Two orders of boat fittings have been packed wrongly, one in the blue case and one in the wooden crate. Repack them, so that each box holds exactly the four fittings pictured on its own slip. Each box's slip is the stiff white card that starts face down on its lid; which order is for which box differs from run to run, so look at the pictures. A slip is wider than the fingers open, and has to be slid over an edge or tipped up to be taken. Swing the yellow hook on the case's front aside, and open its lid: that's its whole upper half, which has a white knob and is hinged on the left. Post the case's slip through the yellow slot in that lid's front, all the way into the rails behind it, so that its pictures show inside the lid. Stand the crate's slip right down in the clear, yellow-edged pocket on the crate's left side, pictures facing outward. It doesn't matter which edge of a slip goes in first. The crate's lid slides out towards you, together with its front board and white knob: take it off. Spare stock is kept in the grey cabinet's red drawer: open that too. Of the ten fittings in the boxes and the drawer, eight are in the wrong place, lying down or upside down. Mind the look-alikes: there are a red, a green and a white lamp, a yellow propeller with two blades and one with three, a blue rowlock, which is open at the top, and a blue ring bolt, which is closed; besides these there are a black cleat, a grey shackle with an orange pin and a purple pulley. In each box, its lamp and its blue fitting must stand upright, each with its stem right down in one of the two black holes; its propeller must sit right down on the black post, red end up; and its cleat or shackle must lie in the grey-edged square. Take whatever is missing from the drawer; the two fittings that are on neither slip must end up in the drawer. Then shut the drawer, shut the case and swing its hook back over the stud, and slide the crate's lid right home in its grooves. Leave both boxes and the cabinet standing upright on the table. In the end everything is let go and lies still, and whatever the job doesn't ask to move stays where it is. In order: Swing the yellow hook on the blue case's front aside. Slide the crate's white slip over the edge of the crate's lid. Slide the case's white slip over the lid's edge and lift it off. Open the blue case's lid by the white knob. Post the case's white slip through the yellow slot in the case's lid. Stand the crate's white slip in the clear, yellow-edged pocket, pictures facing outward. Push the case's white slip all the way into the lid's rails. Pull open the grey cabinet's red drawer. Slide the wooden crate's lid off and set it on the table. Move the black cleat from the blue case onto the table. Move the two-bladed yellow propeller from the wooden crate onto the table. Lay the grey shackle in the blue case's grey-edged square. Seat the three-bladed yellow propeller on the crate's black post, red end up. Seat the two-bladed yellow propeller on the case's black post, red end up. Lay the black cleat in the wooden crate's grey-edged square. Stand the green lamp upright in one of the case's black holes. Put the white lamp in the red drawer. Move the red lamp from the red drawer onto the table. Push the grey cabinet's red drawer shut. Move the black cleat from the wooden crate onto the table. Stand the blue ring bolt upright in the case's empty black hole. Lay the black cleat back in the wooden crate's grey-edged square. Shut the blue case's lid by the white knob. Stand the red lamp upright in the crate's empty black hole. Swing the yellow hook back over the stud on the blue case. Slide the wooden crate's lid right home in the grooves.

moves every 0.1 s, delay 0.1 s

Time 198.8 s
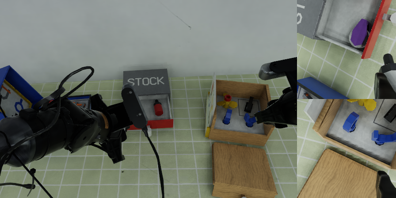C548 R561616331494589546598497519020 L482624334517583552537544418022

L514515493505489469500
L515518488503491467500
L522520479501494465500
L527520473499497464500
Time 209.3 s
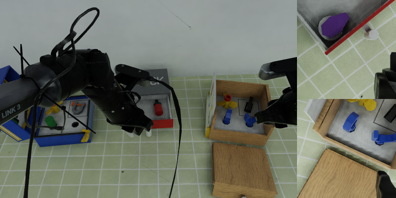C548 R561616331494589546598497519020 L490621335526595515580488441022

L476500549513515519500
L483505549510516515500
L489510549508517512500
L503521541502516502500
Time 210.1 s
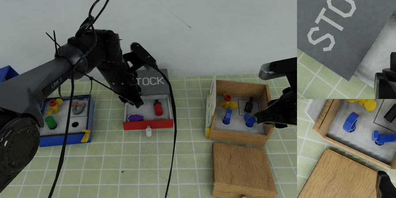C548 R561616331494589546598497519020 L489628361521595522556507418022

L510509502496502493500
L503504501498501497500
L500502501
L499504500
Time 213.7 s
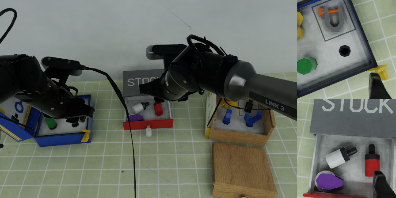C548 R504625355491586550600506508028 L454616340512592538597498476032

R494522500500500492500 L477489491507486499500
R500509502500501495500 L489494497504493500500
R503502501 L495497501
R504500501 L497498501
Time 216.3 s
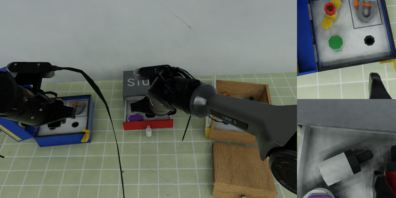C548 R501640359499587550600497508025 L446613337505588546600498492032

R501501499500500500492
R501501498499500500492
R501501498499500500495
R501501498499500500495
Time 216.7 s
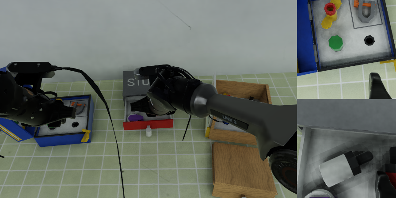C548 R501640359498587550600497508022 L446613337505588546600498492032

R501490498499500500506
R501479498
R501471498
R500465500
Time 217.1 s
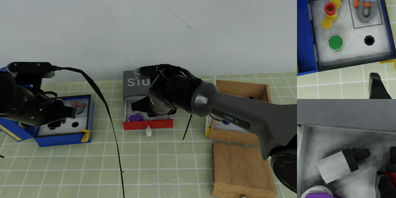C548 R502639358499587549600497508022 L446613337505588546600498492032

R499472501
R499482501
R498490501
R498493501
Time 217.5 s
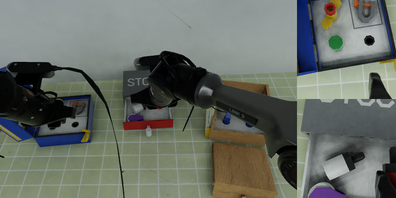C548 R502632358499587549600497508022 L446613337505588546600498492032

R498493501
R498495501
R499497500
R499498500
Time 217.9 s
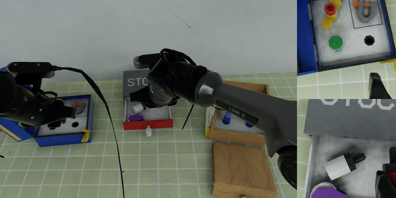C548 R501631359499587549600497508022 L446613337505588546600498492032

hold
hold
R499499482497505501500
R497498463494510502500
R498501438491517502500
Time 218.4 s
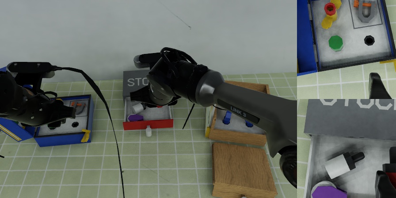C548 R502630357499588548600498505022 L446613337505588546600498492032

R497505420490521501500
R500514414494522499500
R503521415499522497500
R506533423505518496500
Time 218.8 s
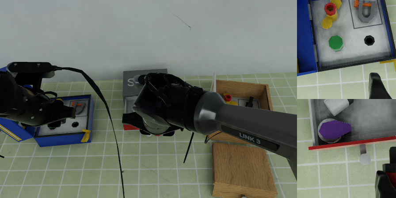C548 R500630332507591540599499484022 L446613337505588546600498492032

R508540431508515496500
R508539451508509497500
R506535468506506498500
R503529485504502499500
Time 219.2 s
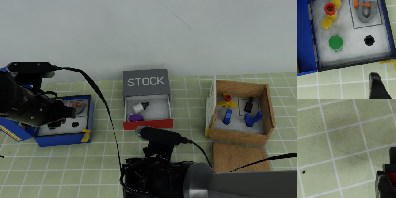C548 R502641310517588544595497469022 L446613337505588546600498492032

R503529494
R504524498
R504517498
R505512498
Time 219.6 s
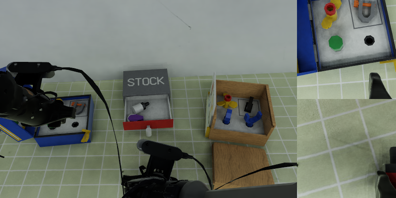C548 R501646309517587546594499467022 L446613337505588546600498492032

R505510498
R505510498500499497500
R505510498500499497500
R504508498
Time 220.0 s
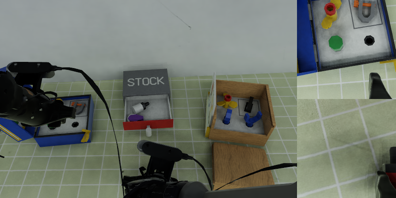C548 R502647309517587546594499467022 L446613337505588546600498492032

R502505499
R501502499
hold
hold
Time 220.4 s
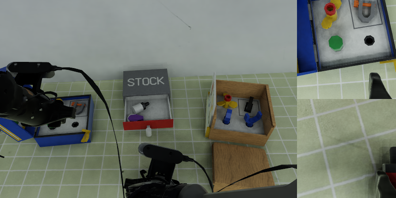C548 R503649308518587546595497468022 L446613337505588546600498492032

hold
hold
R500500500500500500514
R500500500500500500510
R500500500500500500505
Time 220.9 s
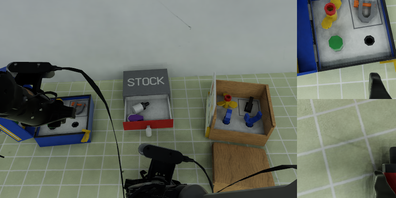C548 R503649308519587546595497468027 L446613337505588546600498492032

hold
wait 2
R498489494
R497479488
R499471502
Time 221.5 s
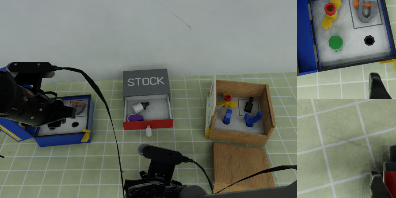C548 R503648307519587547595497468032 L446613337505588546600498492032

R501466520501501500500
R505466547503500499500
R509466566505500499500
R512467572506498499500
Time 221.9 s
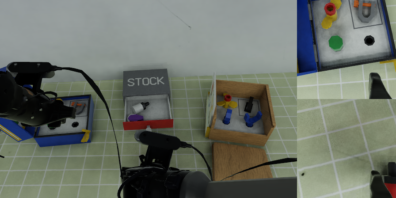C548 R502640315518586548595497469032 L446613337505588546600498492032

R512471572506496498500
R510478558505496498500
R506483546505496498500
R502489527503497499500
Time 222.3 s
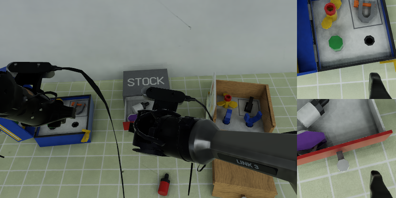C548 R506632336518583553596498470032 L446613337505588546600498492032

R499493514502497500500
R498495506
R498496504
R498496503
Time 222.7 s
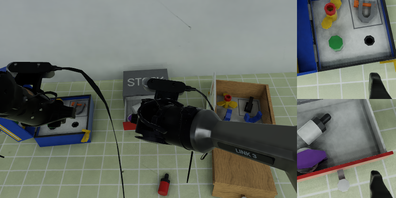C548 R507631340518582555596497472032 L446613337505588546600498492032

R498496503
R499496503
R499496503
R500497502
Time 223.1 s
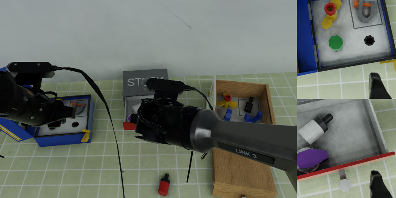C548 R506631340518582555596497473032 L446613337505588546600498492032

R500498502
hold
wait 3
R495504499495492507500
R490509498490483514500
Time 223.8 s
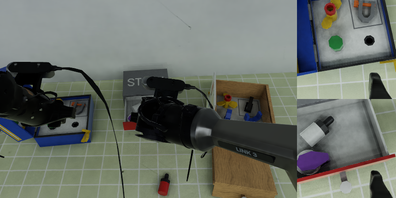C548 R506630341516582555597498474032 L446613337505588546600498492032

R480506494491475522495
R472501490495471527495
R466491488505472529492
R465482489514476529492
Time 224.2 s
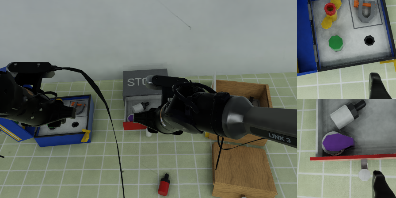C548 R501631340488587549599516496028 L446613337505588546600498492032

R473480493518485523492
R481480497518490519494
R490487499512497511500
R493489500513499508494
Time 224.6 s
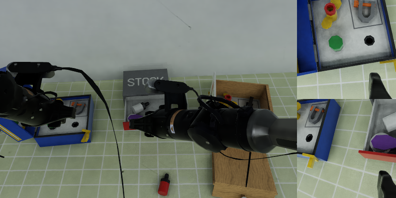C548 R491626337453569555588541524017 L446613337505588547600498492032

R500493502514505503495
R504492506522509504500
R512501510527516497500
R519509514530521492500
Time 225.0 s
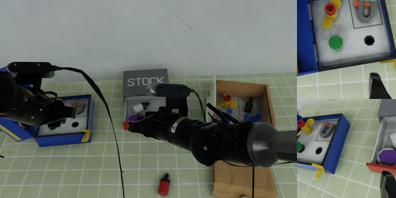C548 R490623339451554568586541529012 L446613337505588547600498492032

R527529512525526481495
R534543508519531475495
R531545501511528475495
R526539497507524478500
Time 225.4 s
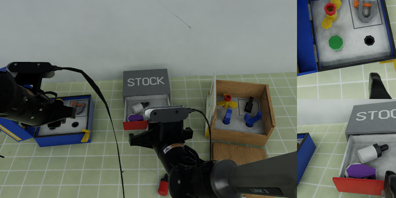C548 R497632344481538590598517514002 L446613337505588547600498492032

R517523496503515487500
R510512497502508494500
R505504498501504498500
R503502498
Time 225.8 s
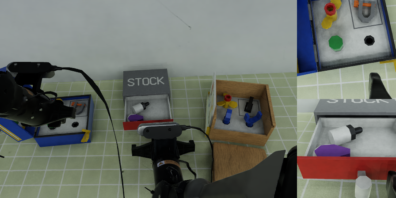C548 R502639344500535594600502500000 L446613337505588547600498492032

R503503505
R503504512
R501503519
R502503524
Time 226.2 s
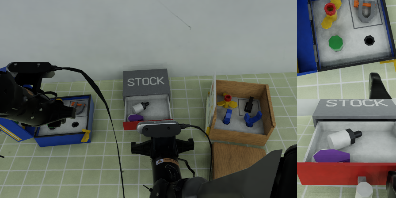C548 R502639346501534594600502499000 L446613337505588547600498492032

R501503529
R500503532
R500503534
R499502534
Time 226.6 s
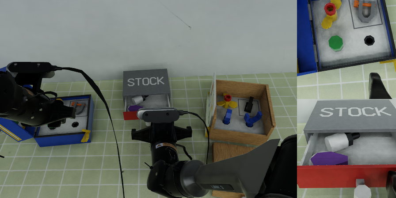C548 R502638356502534594600503497000 L446613337505588547600498492032

R499502531
R499503528
R499503522
R499503518
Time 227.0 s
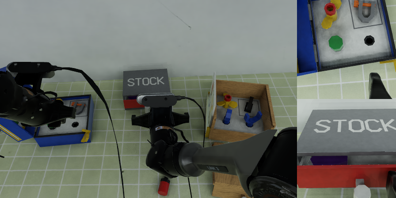C548 R501638366502534594600502497000 L446613337505588547600498492032

R500503510
R500503505
R500504502
R500504501
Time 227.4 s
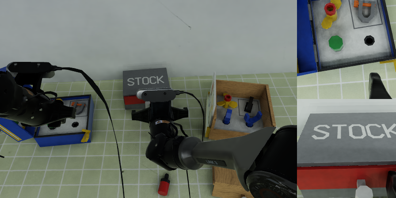C548 R501638370502534594600502498000 L446613337505588547600498492032

R500504501
R500504501
R500503501
R501503501
R501497490500500500506
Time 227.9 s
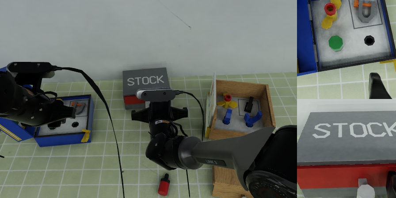C548 R501639370501535594600502498000 L446613337505588547600498492032

R502491480500500500506
R502482471500500500515
R501471466501501501514
R500468468502501502522
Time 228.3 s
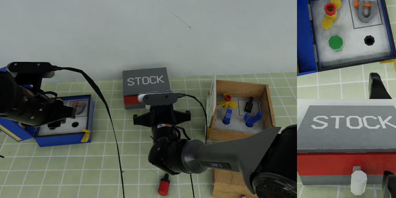C548 R502638365501536593600500499011 L446613337505588547600498492032

R501469471501501501516
R502480481501501500507
R503488489
R503494494
